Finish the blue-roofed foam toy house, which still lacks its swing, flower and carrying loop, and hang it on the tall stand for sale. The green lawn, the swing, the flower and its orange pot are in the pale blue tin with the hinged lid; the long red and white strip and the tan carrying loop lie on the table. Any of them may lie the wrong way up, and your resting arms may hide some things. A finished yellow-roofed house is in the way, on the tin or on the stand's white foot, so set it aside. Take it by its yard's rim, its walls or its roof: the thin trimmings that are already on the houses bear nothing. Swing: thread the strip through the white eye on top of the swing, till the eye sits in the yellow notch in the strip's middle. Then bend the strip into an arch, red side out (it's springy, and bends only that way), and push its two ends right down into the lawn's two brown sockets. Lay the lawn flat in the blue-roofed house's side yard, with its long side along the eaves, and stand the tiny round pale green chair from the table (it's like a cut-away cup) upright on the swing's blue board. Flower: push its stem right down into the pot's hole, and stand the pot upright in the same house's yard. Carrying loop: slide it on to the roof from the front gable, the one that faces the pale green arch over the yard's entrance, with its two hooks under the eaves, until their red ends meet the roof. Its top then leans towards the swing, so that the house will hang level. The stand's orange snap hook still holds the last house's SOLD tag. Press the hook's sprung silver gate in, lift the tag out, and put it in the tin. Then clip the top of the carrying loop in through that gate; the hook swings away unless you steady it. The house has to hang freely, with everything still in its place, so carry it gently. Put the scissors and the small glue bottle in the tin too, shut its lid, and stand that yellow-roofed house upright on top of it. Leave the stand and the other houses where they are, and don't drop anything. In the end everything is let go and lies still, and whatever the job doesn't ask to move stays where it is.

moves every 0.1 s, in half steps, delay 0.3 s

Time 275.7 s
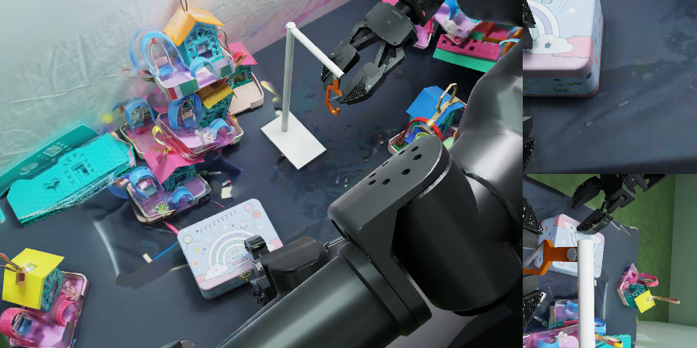C563 R531705395435550443436505577024e625609450 L501757333482591538540542418062e482646257

L561464522504500479488
L559466524505500481488
L564466527506500479488
L566466527506500479491
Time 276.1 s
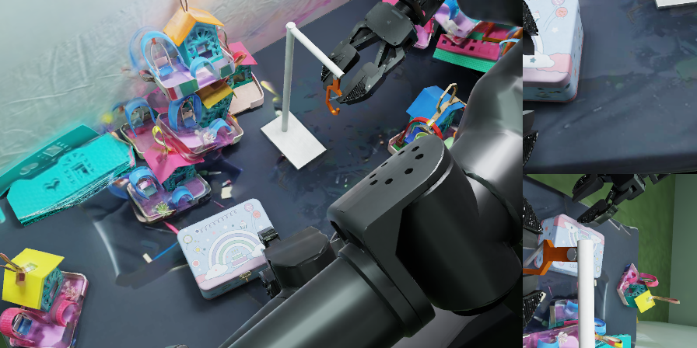C563 R531705395435550443436505577024e625609450 L509748336490591541544541420050e482643255

L561468534508500478495
L561470538508500478500
L558472541508500478500e505516503
L559474546508500478500e505522507
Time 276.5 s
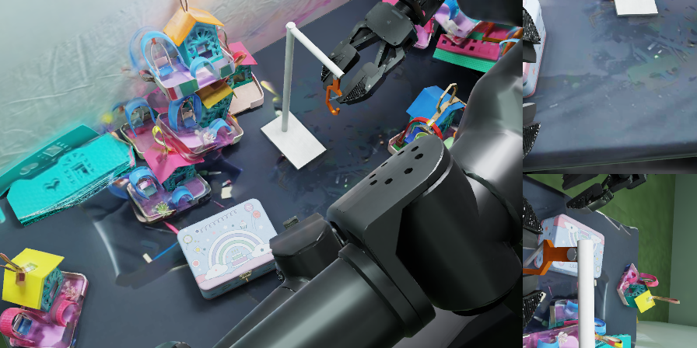C563 R531705395435550443436505577024e625609450 L521742341504590544550537421038e482643255

L559480545506500477500
L559482546508502474500
L551484550508500476500
L550484552508498478500
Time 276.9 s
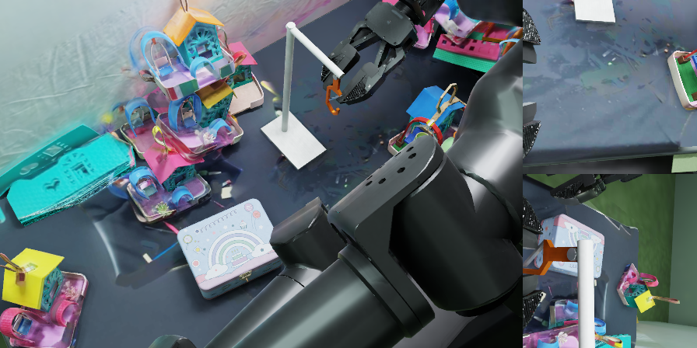C563 R531705395435550443436505577024e625609450 L533737349517586549556533423037e482646256

L552482552508500478500
L552482552508500476500
L552484552508500476500
L552484552508500476500e515538518
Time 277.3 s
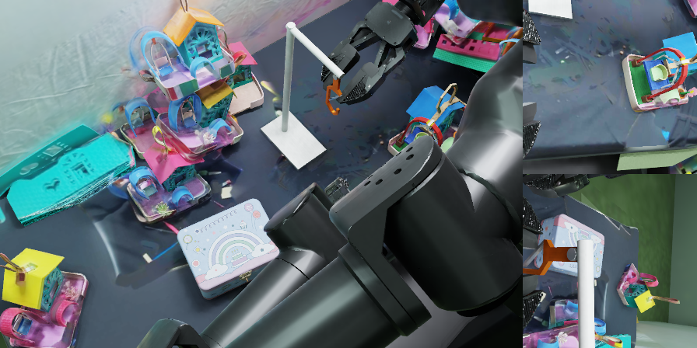C563 R531705395435550443436505577024e625609450 L545734358532579553561526425037e482651261

L552484552508500476500e519542517
L555484547508500476500
L555486545508500476500
L551490550506500477500
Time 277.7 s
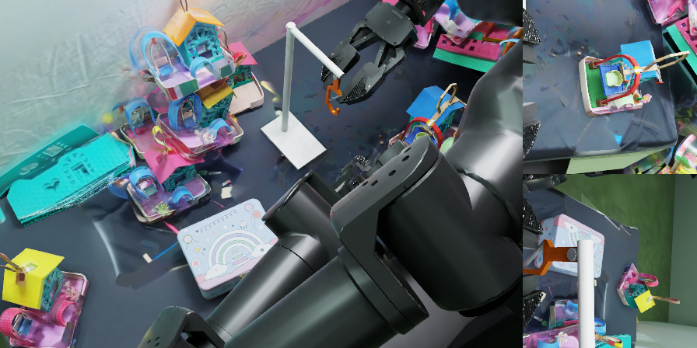C563 R531705395435550443436505577024e625609450 L555731369544569558565520427037e484658266

L547492557506500477500
L545492559508502476500
L541498558506502477500
L537504561506502477500
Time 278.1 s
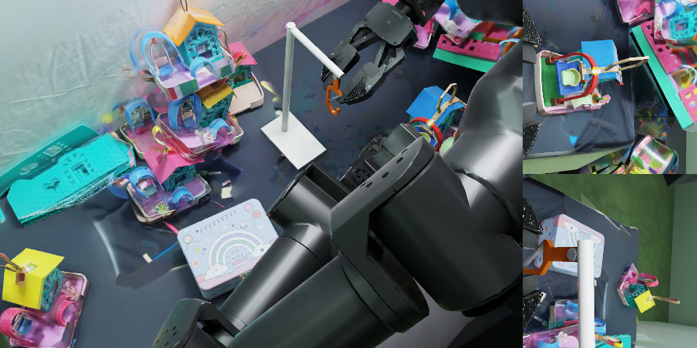C563 R531705395435550443436505577024e625609450 L566728379554558561568513428037e488666271

L534504557506502479500e540544534
L522504535504502487500e532530519
L519502529502500487500
L519500529502502487500
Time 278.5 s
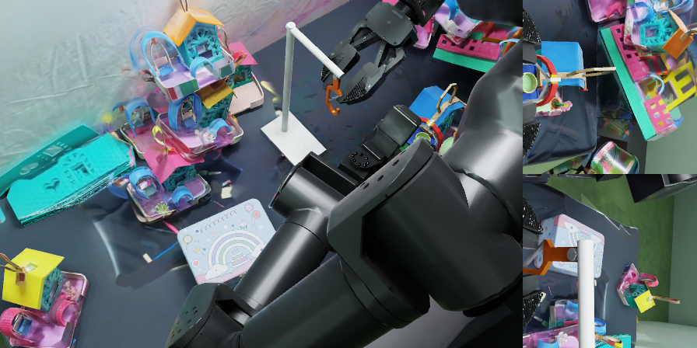C563 R531705395435550443436505577024e625609450 L574728391563545564569506428037e493674278

L519500529502502489500
L514500524503502491500
L513500518503502491500
L512500512501502494500
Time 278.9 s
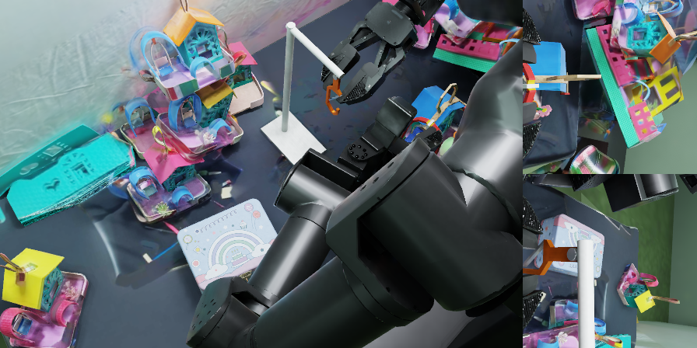C563 R531705395435550443436505577024e625609450 L577729398566538565570501429037e498679283

L510500508
L510498508501502496500
L508498509
L509498506501502496500
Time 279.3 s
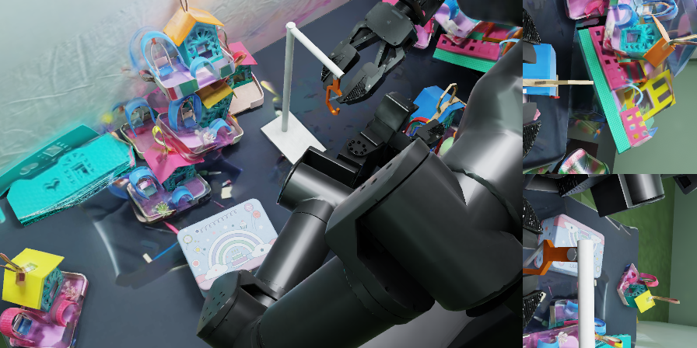C563 R531705395435550443436505577024e625609450 L579729402567534566570499429037e500681286

L509498506
L507500505501504496500
L506498501
hold
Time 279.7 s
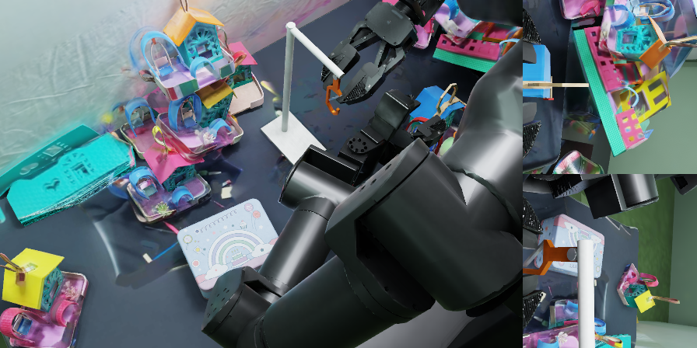C563 R531705395435550443436505577024e625609450 L580729404568532566570498429037e502682287

L504496497
L504496497
L504496497
L504496497
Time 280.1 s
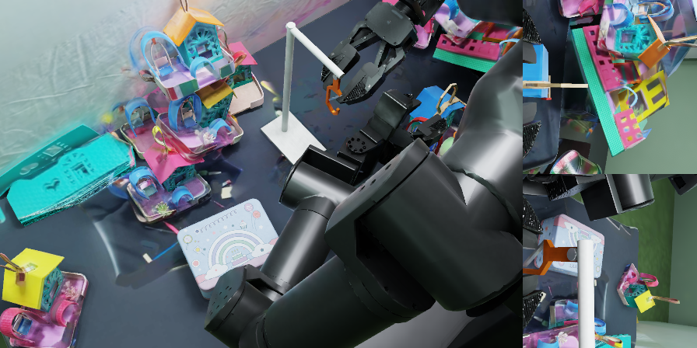C563 R531705395435550443436505577024e625609450 L580729404569531566570497429037e502683288

L504496497
hold
hold
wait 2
L508504509500500500489
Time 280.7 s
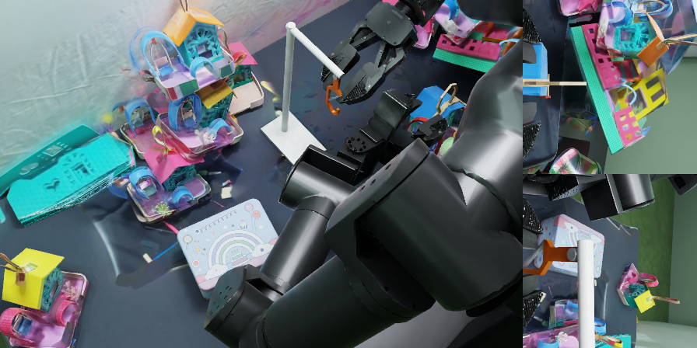C563 R531705395435550443436505577024e625609450 L581729404569530565569497428037e502683288

L516506520500500500489
L520508523500502502491
L517510517
L512510512
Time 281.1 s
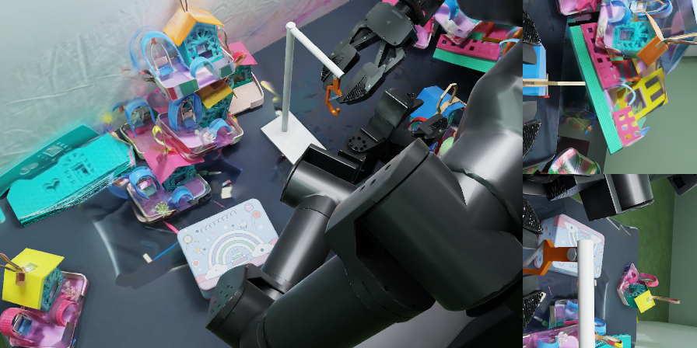C563 R531705395435550443436505577024e625609450 L582729405569530565569497428032e503683289

L512510508
L509508506
L509508506
L505508505
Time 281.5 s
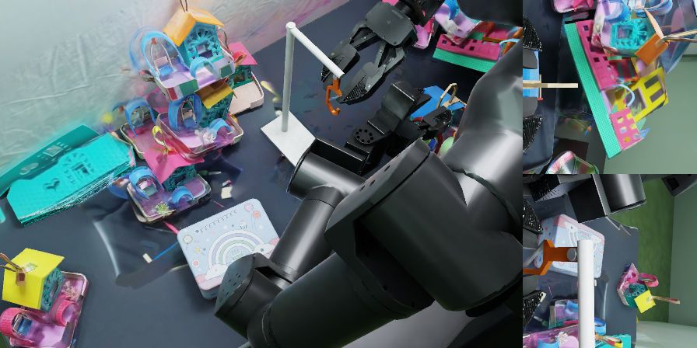C563 R531705395435550443436505577024e625609450 L585730409570530565569498427026e505685293

L505506505
L505506505
L507508507
L505508505
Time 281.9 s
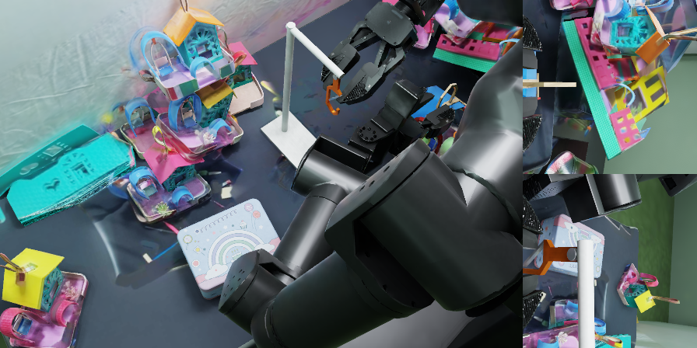C563 R531705395435550443436505577024e625609450 L586731410570530565568498427026e506685294

L502504502
hold
L500504500500500500474
L500504500500500500474
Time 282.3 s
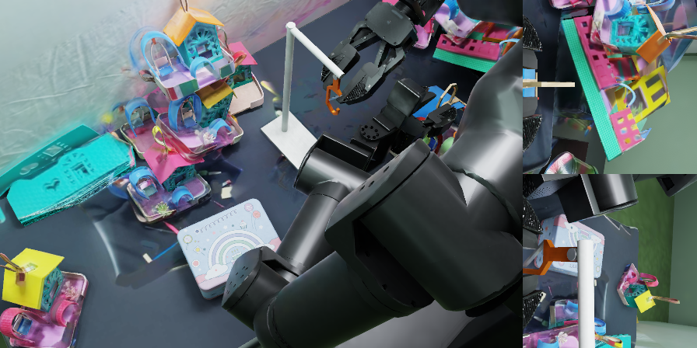C563 R531705395435550443436505577024e625609450 L588731411570530565568498427026e507686295

L500504500500500500481
hold
hold
hold
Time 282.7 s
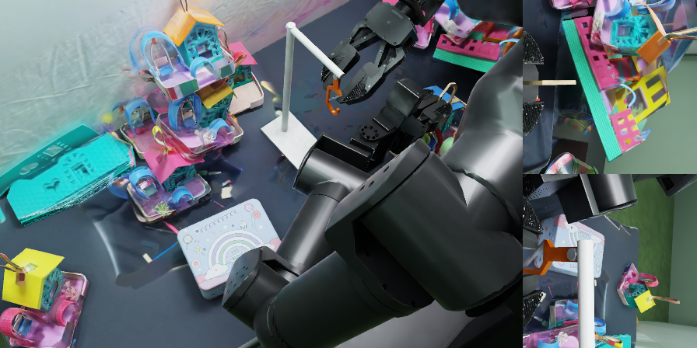C563 R531705395435550443436505577024e625609450 L587732411570530565568498427003e507686296

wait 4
L498500500
L496500503
L496496503
L496492503
L496488503
L496486503
L494484501
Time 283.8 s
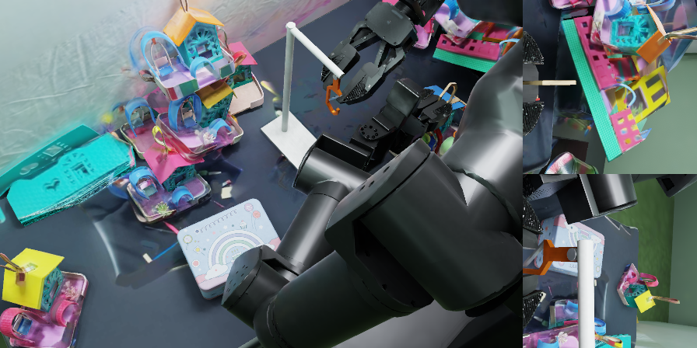C563 R531705395435550443436505577024e625609450 L587731411570530564568497427003e507686296

L494484499
L491484495
L491482494
L486480492502498502497
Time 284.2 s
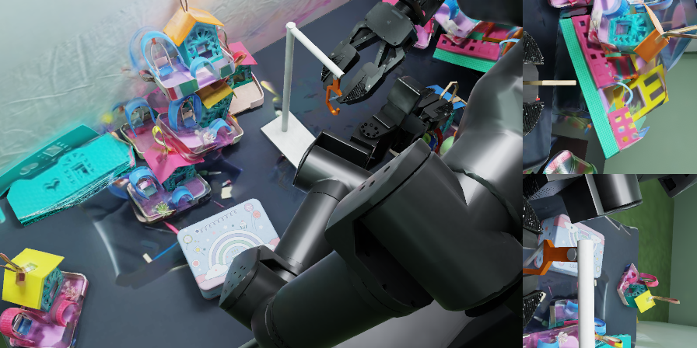C563 R531705395435550443436505577024e625609450 L587730410571531564568497426003e506685295

L484480491
L478480490
L474480488502498502497
L471480483
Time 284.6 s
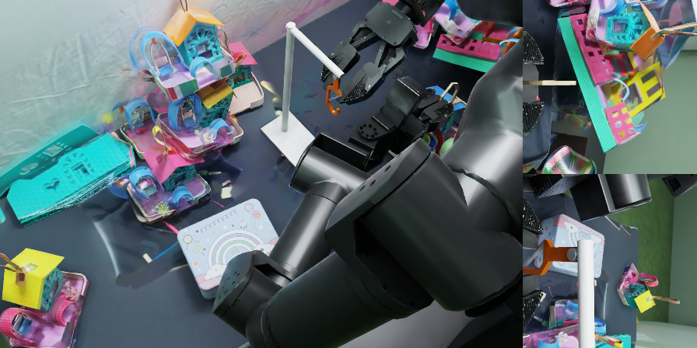C563 R531705395435550443436505577024e625609450 L586727408571531563567498426003e504684293

L468480479
L465480474502500500497
L463478472
L460482468502502500497
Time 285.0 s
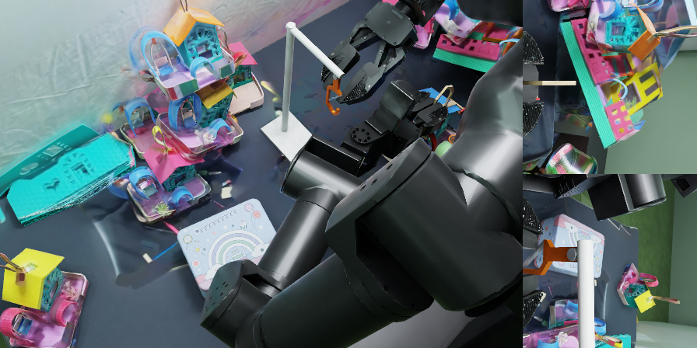C563 R531705395435550443436505577024e625609450 L582724404571531564567499426003e500681288

L458482469e486480458
L454484468e488478455
L452484468502500502497
L447486467
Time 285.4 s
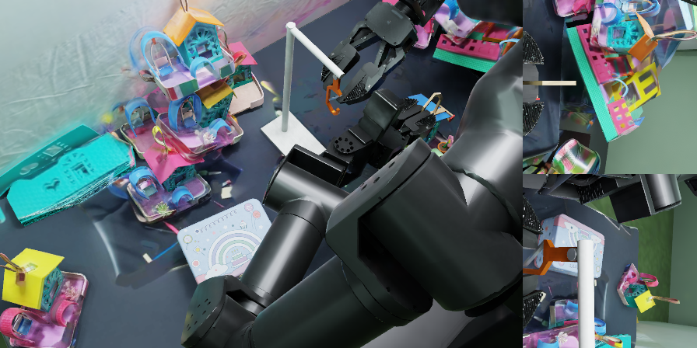C563 R531705395435550443436505577024e625609450 L574722397571531563566499425003e496677281

L448486469
L446490471502502500497
L448490473
L445494477
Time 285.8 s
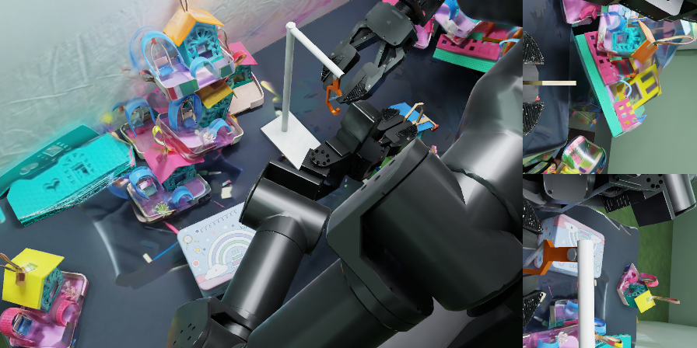C563 R531705395435550443436505577023e625609450 L563719390571531563566500425003e492671273

L446494481502500502498
L449494485e496484478
L449494489e499488482
L454494494500500502497
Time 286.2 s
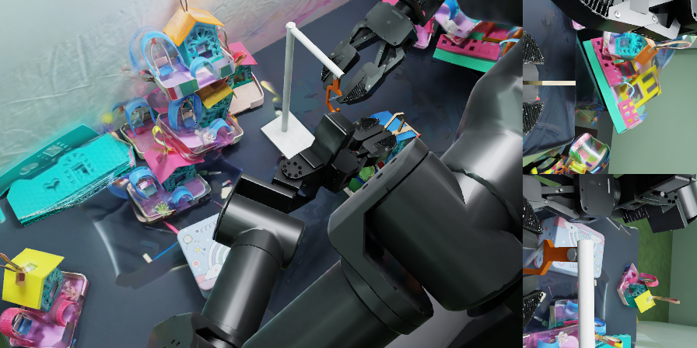C563 R531705395435550443436505577023e625609450 L555718385572531562565500424003e489666268

L455496496
L460492503
L462494505502500502498
L477494506
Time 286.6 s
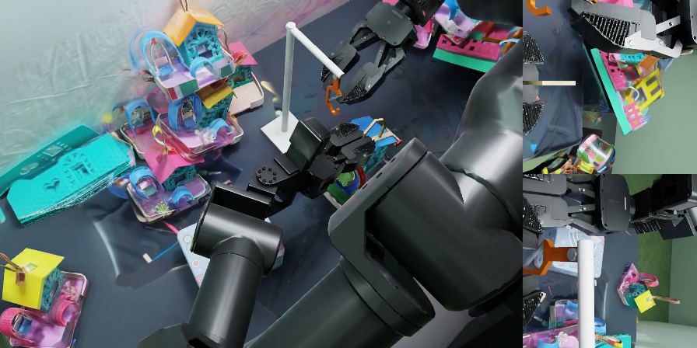C563 R531705395435550443436505577023e625609450 L546718382573531561564501423003e488664266

L479496508
L481494507
L483492509
L487492508
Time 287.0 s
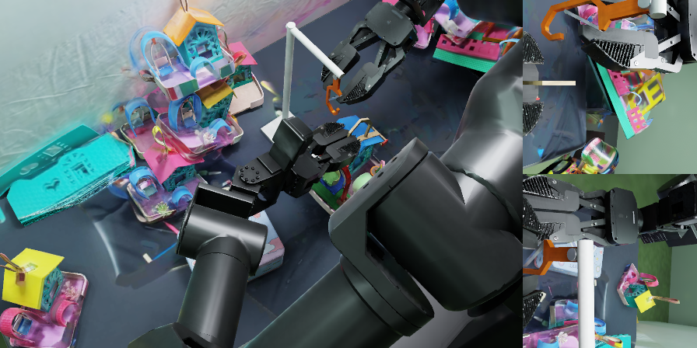C563 R531705395435550443436505577023e625609450 L540718382573532561564502423003e487662266

L489494508
L487494508502502500497
L489494508
L490492510
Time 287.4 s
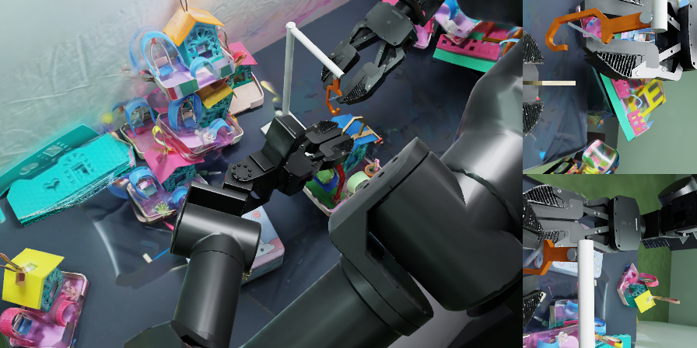C563 R531705395435550443436505577023e625609450 L537718383572532561564502423003e487662266

L492494510
L492494510
L495494507
L497494505
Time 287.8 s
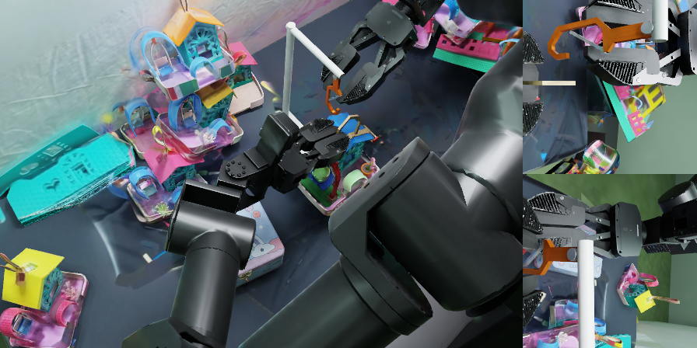C563 R531705395435550443436505577023e625609450 L535718384573532560563502423003e486663268

L498494502
L498494502
L498494502
L498494502
L498494502
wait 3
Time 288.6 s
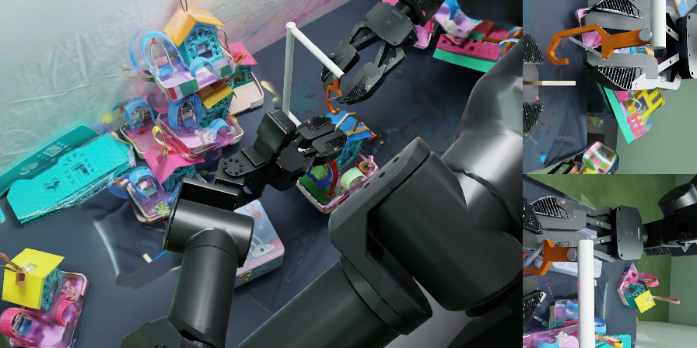C563 R531705395435550443436505577023e625609450 L535717385573531561563502423003e486663268

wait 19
L499500504
L495500507
L495500507
L493502507
L493500507
L493500507
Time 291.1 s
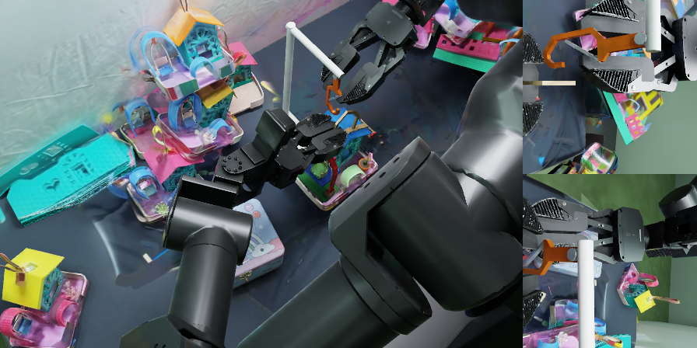C563 R531705395435550443436505577023e625609450 L534717386573531561563503423003e486663269

L493502507
L493504507
L493504507
L493504507
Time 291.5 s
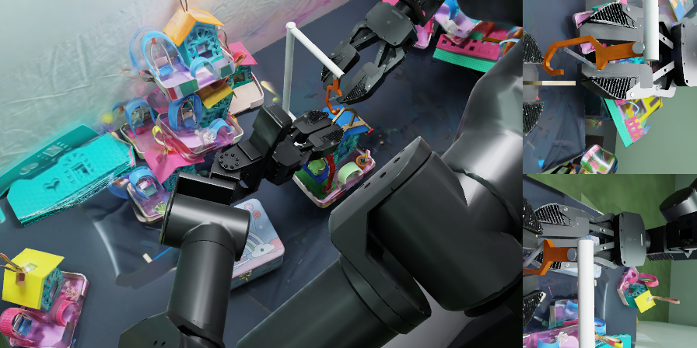C563 R531705395435550443436505577023e625609450 L533716387573531561563503423003e486663270

L492504510
L492504510
L494504509
L493504507
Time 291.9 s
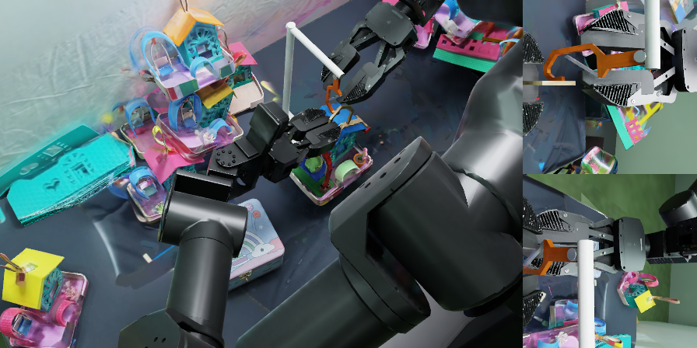C563 R531705395435550443436505577023e625609450 L532717389573531561563503423003e486664271

L493504507
L493508507
L495510505
L497510505
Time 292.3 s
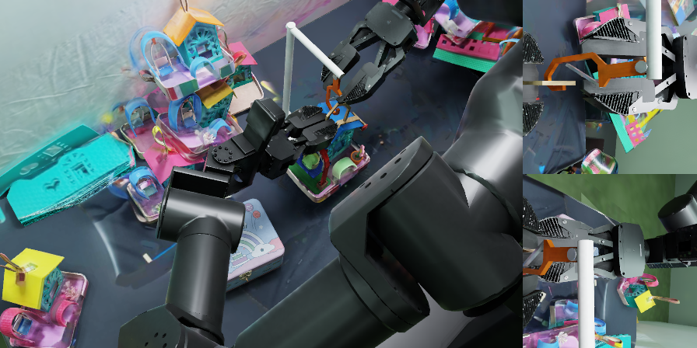C563 R531705395435550443436505577023e625609450 L531717390573531561563503423003e486665272

L498510502
L500512502
L502512500
L504514497
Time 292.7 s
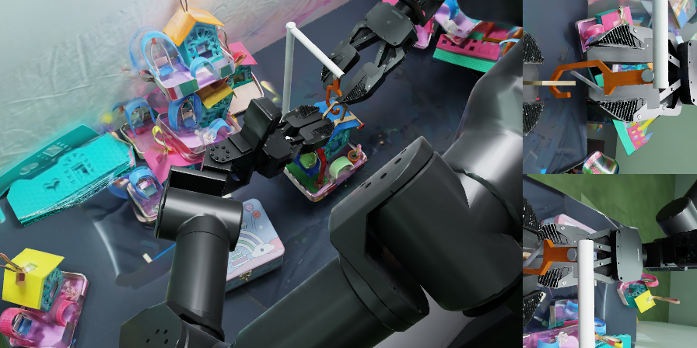C563 R531705395435550443436505577023e625609450 L529718391573531561563502423003e486666274

L504514497
L504514497
L504508497
L504506497
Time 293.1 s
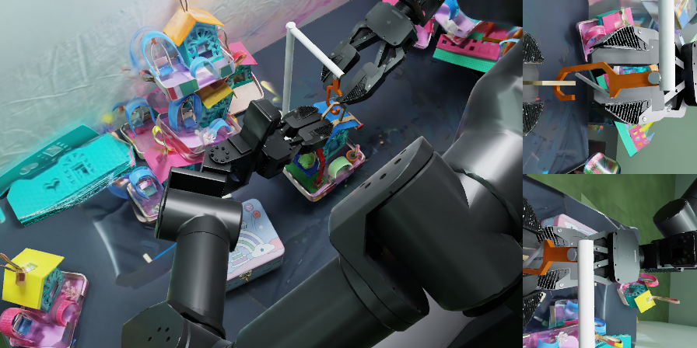C563 R531705395435550443436505577023e625609450 L529720392573531561564503423003e487666274

L504506497
L504506497
L504506497
L504504497
L504504497
L502504498
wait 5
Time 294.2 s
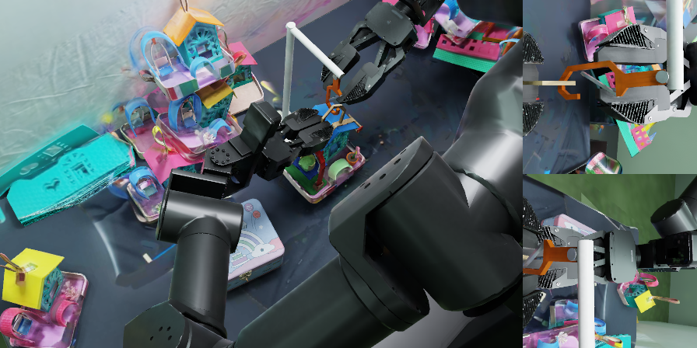C563 R531705395435550443436505577023e625609450 L529721391573531561563503423003e487667274

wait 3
R500500500500500500535
R500500500500500500535
R500498500500500500529
R500498500500500500513
R500498498500500500505
hold
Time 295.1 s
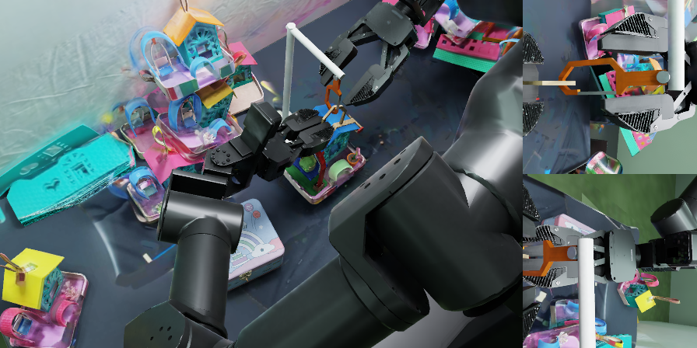C563 R531705395435550443437505577050e625609450 L530721391573531561563502423003e487667274

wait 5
L498500502
L496502503
R517490513 L495504505
R531478527 L493502505
R537472536 L494500503
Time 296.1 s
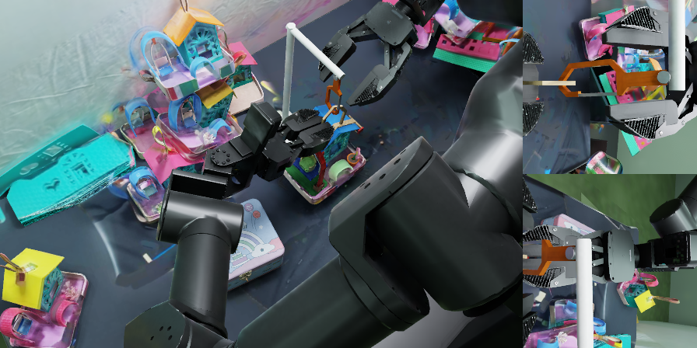C563 R531705395435550443437504577058e626608450 L530721391573531561563502423003e487667275

R536470534 L496500503
R536470534 L498500502500500500527
R538470534 L498500500500500500527
R522482521e548500485 L496500501500500500523
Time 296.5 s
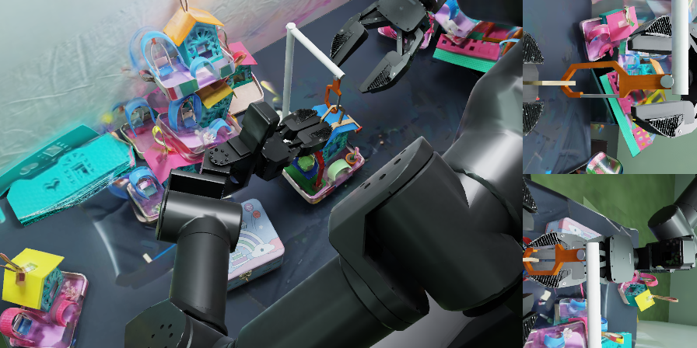C563 R536701400435550443436505577058e634606449 L529722392573531561563502423003e487668275

R505494507e523506494 L496500501500500500510
L480492487
L463482472
L446480461499496504507
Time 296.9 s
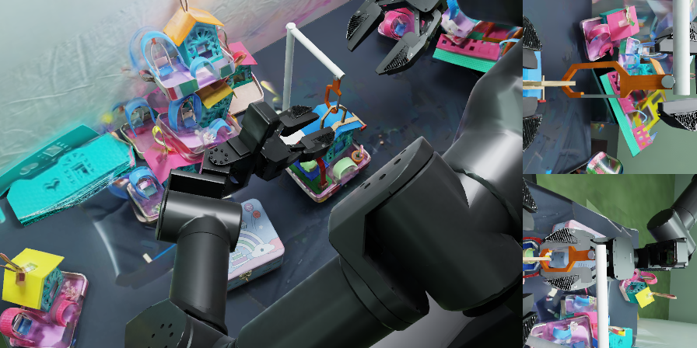C563 R542697405435550444437505577058e644604446 L529722392573531560563502422027e487667275

L445480455495496509507
L447482450488496514505
L446484449483494519500
L460486468489494516500
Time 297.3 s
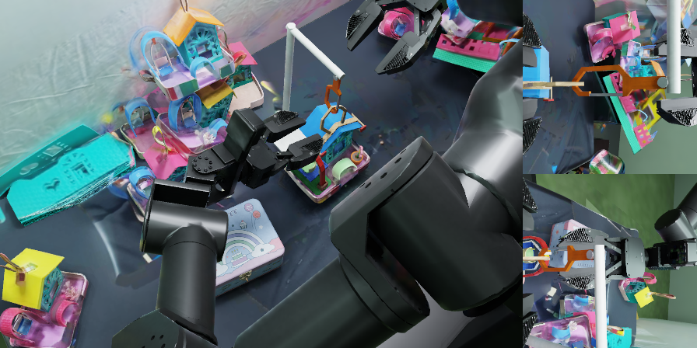C563 R542696405435550443437504577058e644604446 L522719386572533561564502423032e485663270

L458488471489492516500
L458488467485492519500
L454486468485492519500
L473488486494494511500e500476480
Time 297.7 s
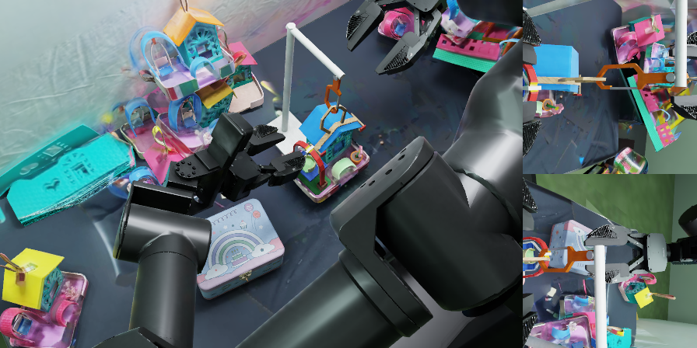C563 R542696405435550443437505577058e644604446 L514717376567546558565501424035e481651262

L476492488495494509500
L479496483494494509500
L475494484494496511500
L480494489495496509500
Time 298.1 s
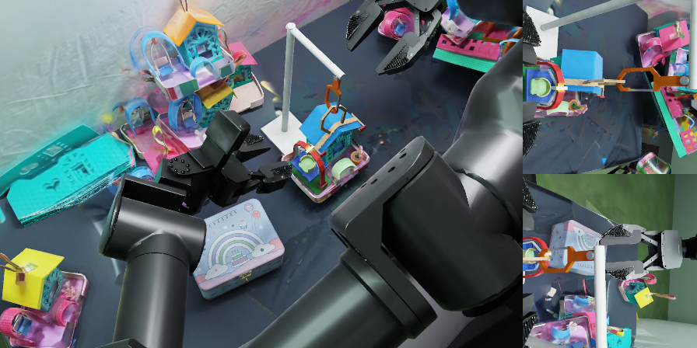C563 R542696405435550443437505577058e644604446 L507715370560557556568501426035e480643257

L481494493497496507500
L483494495497496507500
L485496497499496506500
L486494498499496506500
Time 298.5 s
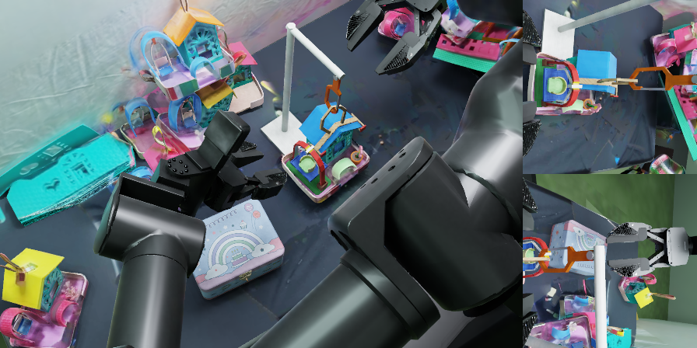C563 R542696405435550443437505577058e644604446 L504715366556563554569501427035e480639255

L486496498
L486496498499496504500
L488496500
L490496504
